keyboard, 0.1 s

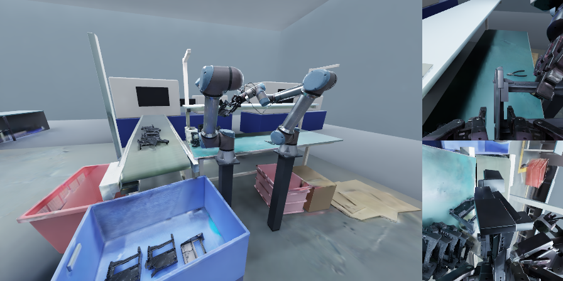R 174 62 1275, -86 48 14, -50 -82 -28, 17. L 106 74 1321, 67 66 35, 45 1 -89, 32. Camera 473, 0 30 95, 100 0 0

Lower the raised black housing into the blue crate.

R> x17 L> x32
